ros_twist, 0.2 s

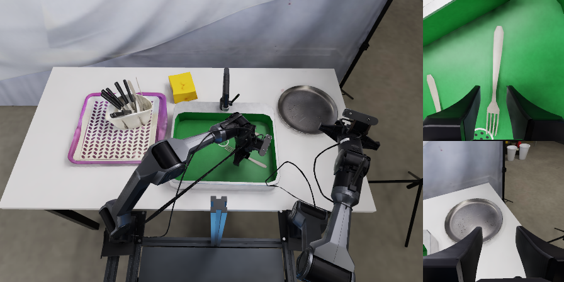R 240 -422 288, 77 -39 -50, -44 -90 1, 39. L 260 -143 67, 4 -23 -97, -88 46 -15, 32. Camera -170 3 974, 47 -1 -88, -2 -100 0

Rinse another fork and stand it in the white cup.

right_twist: {linear: {x: 0.000, y: 0.000, z: 0.000}, angular: {x: 0.00, y: 0.00, z: 0.00}}
right_gripper: {position: 0.040}
left_twist: {linear: {x: -0.013, y: -0.016, z: -0.023}, angular: {x: 0.03, y: -0.02, z: -0.09}}
left_gripper: {position: 0.032}
